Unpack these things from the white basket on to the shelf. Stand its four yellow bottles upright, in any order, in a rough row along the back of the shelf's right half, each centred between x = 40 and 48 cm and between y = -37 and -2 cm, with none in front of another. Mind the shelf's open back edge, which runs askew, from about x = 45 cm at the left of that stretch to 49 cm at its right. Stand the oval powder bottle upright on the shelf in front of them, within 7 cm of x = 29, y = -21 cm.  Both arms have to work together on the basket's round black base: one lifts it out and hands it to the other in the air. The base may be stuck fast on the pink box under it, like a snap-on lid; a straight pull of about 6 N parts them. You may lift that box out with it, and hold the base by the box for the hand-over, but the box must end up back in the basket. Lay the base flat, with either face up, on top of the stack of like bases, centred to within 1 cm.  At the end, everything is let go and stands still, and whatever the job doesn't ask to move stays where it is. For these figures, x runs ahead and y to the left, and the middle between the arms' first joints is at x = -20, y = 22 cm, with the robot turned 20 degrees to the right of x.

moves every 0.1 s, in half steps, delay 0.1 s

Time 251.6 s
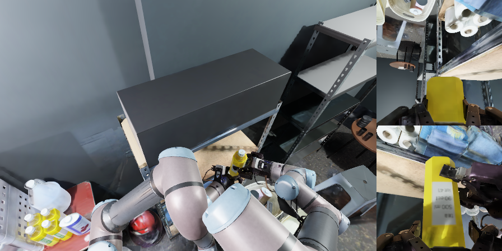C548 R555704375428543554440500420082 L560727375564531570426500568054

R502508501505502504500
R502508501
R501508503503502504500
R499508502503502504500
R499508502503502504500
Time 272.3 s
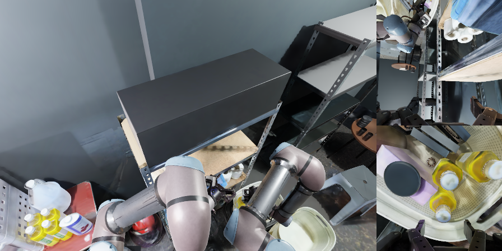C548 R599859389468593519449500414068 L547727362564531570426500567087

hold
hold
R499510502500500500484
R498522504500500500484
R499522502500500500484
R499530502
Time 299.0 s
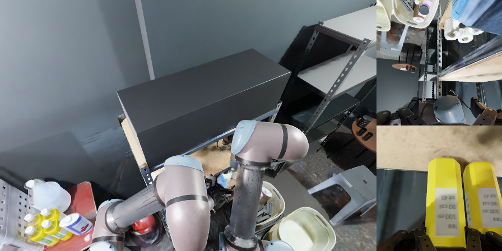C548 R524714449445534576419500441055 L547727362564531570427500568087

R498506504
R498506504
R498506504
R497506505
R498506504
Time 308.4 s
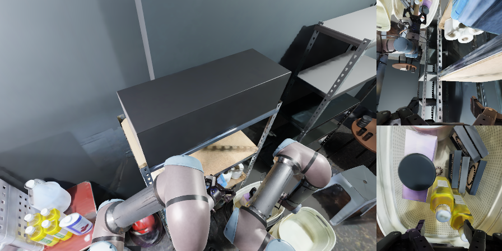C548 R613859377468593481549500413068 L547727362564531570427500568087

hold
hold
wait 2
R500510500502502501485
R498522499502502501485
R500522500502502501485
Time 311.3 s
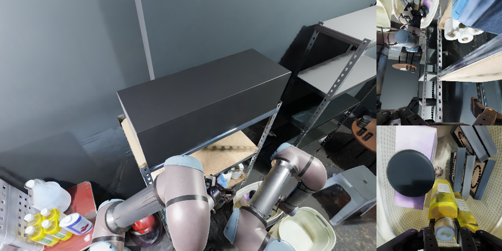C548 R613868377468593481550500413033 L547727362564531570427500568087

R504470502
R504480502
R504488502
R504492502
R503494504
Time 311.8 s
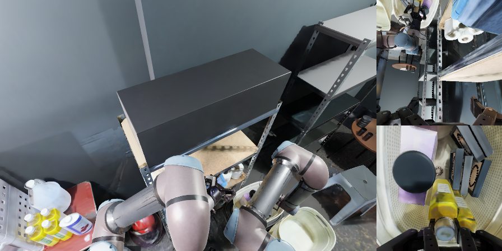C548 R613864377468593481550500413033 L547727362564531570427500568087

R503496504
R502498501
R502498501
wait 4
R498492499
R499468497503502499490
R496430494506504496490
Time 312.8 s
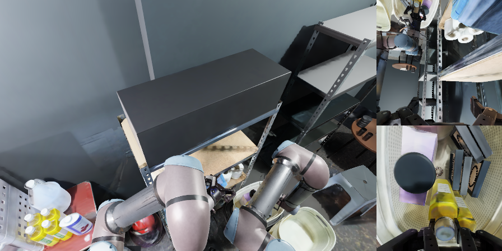C548 R613863377468593481550500413033 L547727362564531570427500568087

R494388488512506493490
R489346481516508490490
R481314471519510489490
R471292459521512488490
R460282450524512487490
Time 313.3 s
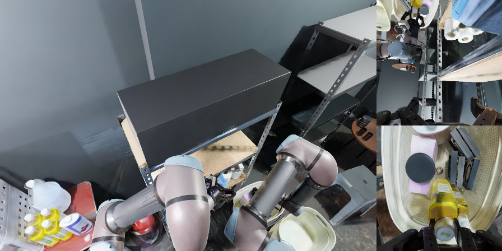C548 R612846375471595488547503412033 L547727362564531570427500568087

R452286442524512487490
R447304439521510488490
R450334443519508489490
R459374456512506493490
R472418471509504495490
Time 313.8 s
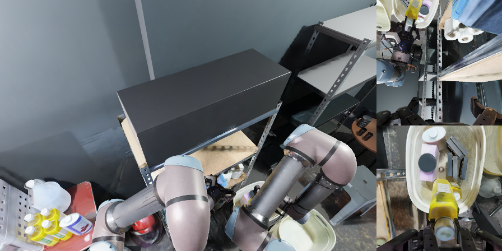C548 R605816367476597500542511410033 L547727362564531570427500568087

R484452483505502498490
R491476491
R495488496
R498496499
hold
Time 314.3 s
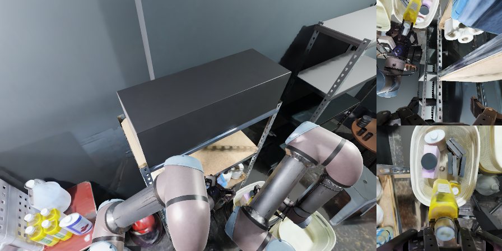C548 R603808364477597503541513410033 L547727362564531570427500568087

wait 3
R501496503500502500490
R505484513500506500490
R509462527500512500490
R513436546499520502490
R516406563499528502490
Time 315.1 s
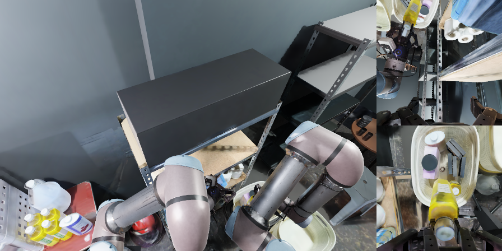C548 R603806365478597504539513409033 L547727362564531570427500568087

R516374578498534504490
R512342590497542505490
R504312595497548507490
R493282594496552509490
R478256587495556511490
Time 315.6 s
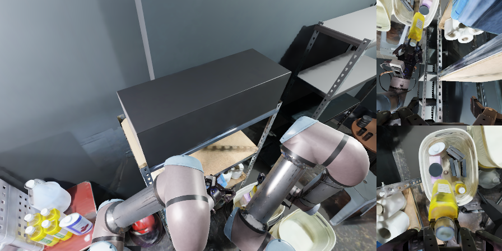C548 R605786377477597507521513403033 L547727362564531570427500568087

R477306562496544509490
R462290551496546509490
R447276537495548511490
R430248526494552513490
R439296517496542509490
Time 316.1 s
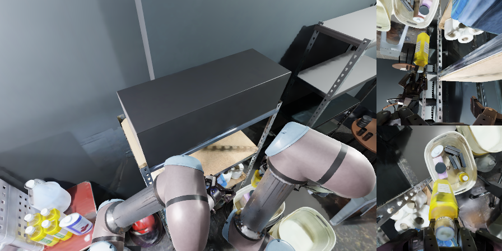C548 R601754387474596512495511401033 L547727362564531570427500568087

R424286501495542511490
R412284485495544511490
R396272466494546513490
R415318468495536511490
R408322456495536511490
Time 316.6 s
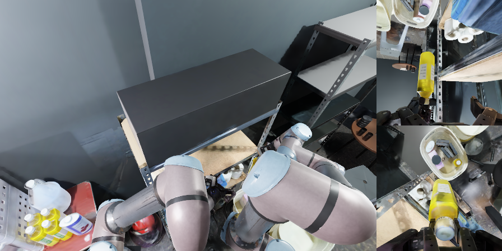C548 R590721387472595515471507404033 L547727362564531570427500568087

R406334446495536511490
R403340438494534513490
R405352435495532511490
R417378438495528511490
R436410452497520507490
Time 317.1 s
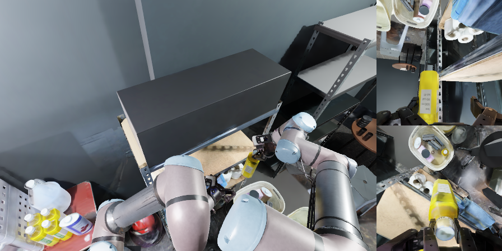C548 R576696379469593518454502411033 L547727362564531570427500568087

R458442467497514505490
R476466482498508504490
R486482491
R493490497
R496494498
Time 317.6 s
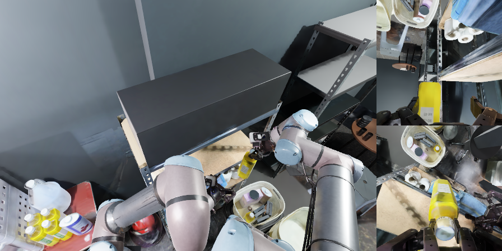C548 R570687374468593519448500415033 L547727362564531570427500568087

R498496499
hold
hold
hold
hold
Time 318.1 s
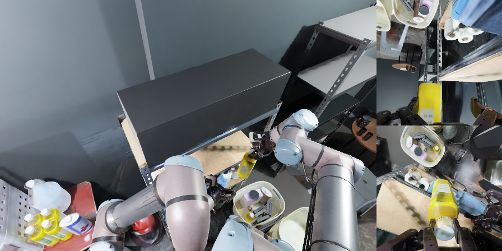C548 R570687374468593519447499415033 L547727362564531570427500568087

hold
R488500501 L507500508
R475500501 L516500517
R464500501 L524500525
R458500500 L527500531
R453502500 L530500534
R452504499 L530500534
R458504500 L532500535
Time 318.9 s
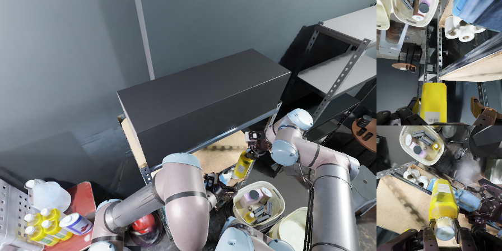C548 R565686374468593519448499415033 L550727365565531570427500568087

R465504499 L532502535
R471502500 L531502537
R474502499 L533502538
R477502498 L533502538
R479502499 L532500535
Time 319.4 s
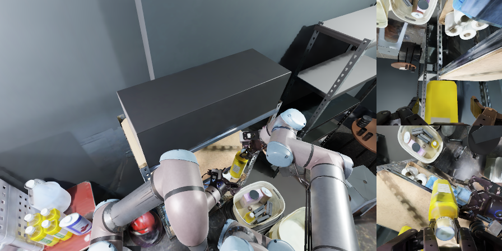C548 R559686374468593519448499415033 L555727370565531570427500568087

R485504499 L527500531500500500493
R489504499 L525500527500500500493
R495504497 L517502519500500500460
R498504499 L511502514500500500460
L507502508500500500460
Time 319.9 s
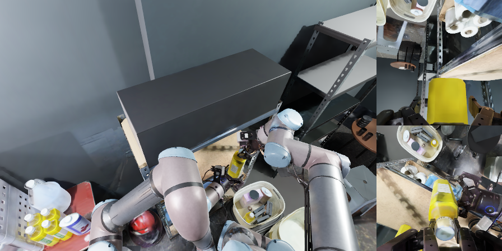C548 R557686374468593519448499415033 L559727375565531570427500568081

L502502505500500500460
L501502503500500500460
L499502502500500500460
L499502502500500500460
L499500502500500500460
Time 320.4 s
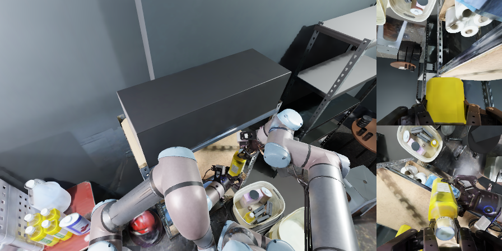C548 R557687374468593519447500415033 L560727375565531570427500568056

R499500497500500500540
R498500499500500500540
R498500499500500500540
R500500500500500500540
R500508500509500513540
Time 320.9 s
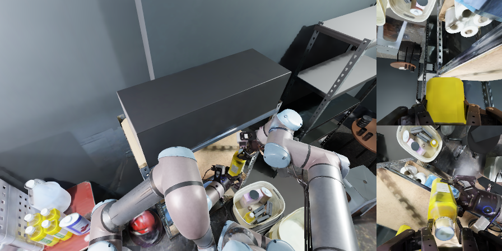C548 R557687374468593519447499415046 L560727376565531570427500568056

R499516502517500526529
R499524502526500539514
R498530504530500548509
R498534504533500551500
R497536505534502554500
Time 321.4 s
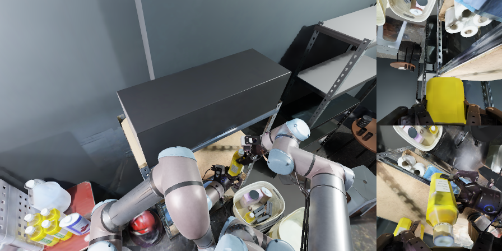C548 R556690374455585526448499415082 L560727376565531570427500568056

R497538505535504552500
R499538506532506549500
R499534506529506541500
R499532506524508534500
R499532506520508527500
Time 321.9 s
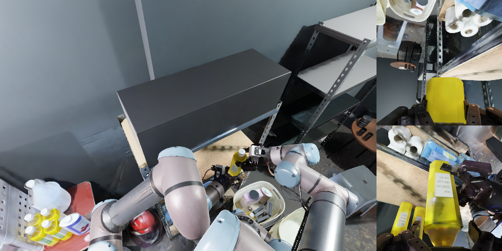C548 R556695374436566540447500415082 L560727376565531570427500568056

R500530504517508524500
R500528504515508520500
R500526504514508518500
R500524504512508517500
R501518503507506512500
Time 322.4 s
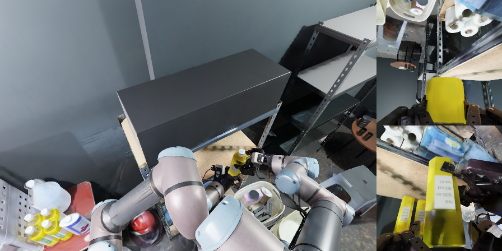C548 R555700375430553548444500417082 L560727376565531570427500568056

R501516503508506511500
R501514503506506510500
R499514502506504510500
R501514503506504510500
R501514503505504507500
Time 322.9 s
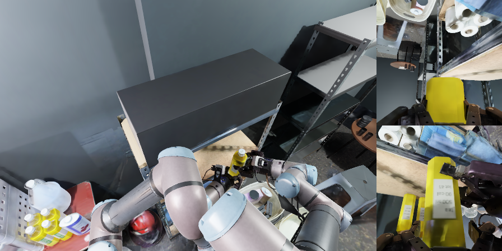C548 R555702375429547552442500419082 L560727376565531570427500568055

R501514503505504507500
R501512503504504506500
R501510503504504506500
R501510503504504506500
R502508501505504504500
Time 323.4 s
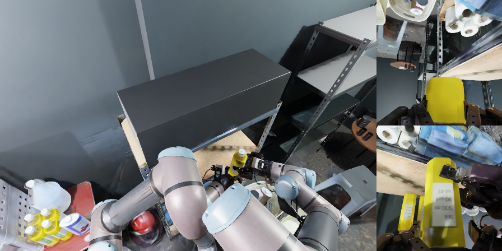C548 R555704375428543554440500420082 L560727376565531570427500568055

R502508501505504504500
R502508501505504504500
R501508503505502504500
R501508503503502504500
R501508503503502504500
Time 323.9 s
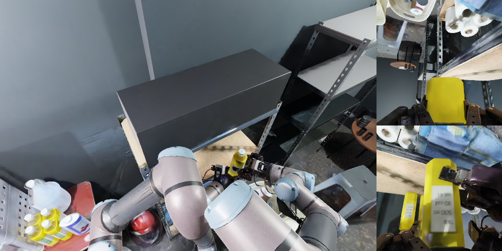C548 R555706375428540556439500421082 L560727376565531570427500568055

R501508503503502504500
R504508502505504504500
R504506502
R504504502
hold
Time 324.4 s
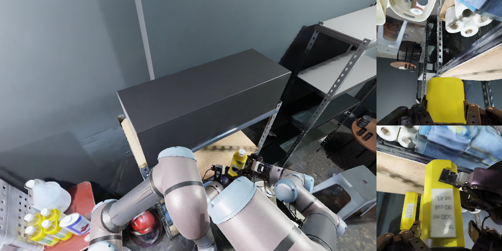C548 R555707375428538557438500422082 L560727376565531570427500568055

R501502503499500502460
R501500503499500502460
R501500503500500500460
hold
R501498503500500500460
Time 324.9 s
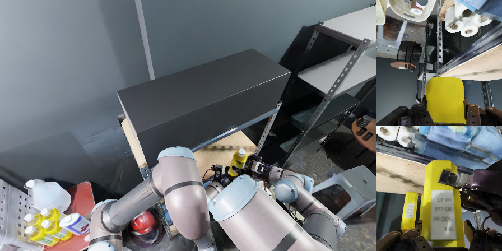C548 R555707375427537558438500422064 L560727376565531570427500568055

R498500499500500500460
R498500499500500500460
R498500499500500500460
R498500499500500500460
hold
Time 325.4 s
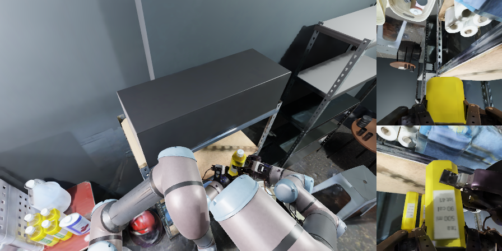C548 R555707376428537558437500422054 L560727376564531570426500568055

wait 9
L504500497500500500532
L503500499500500500532
L503500499500500500532
L503500499500500500532
L494500490500500500530
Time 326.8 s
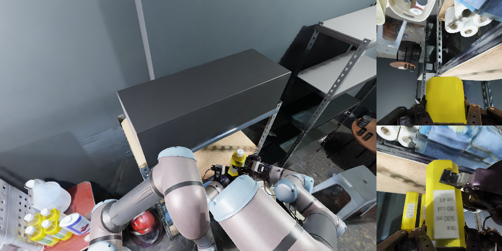C548 R555707376428537558438500422054 L560727376564531570426500568066

L484502482500500500513
L475502473
L469500467
L467498467
L465498466
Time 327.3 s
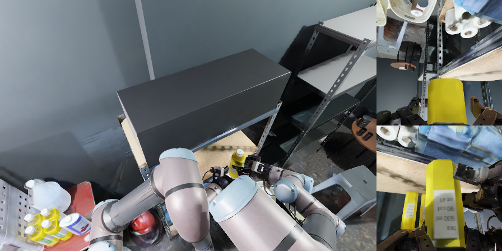C548 R555707376427537558438500422054 L558727373565531570427500568087

L464498465
L470498470
R503500512 L472498471
R506500525500504500490 L474496475
R508502535 L476496475
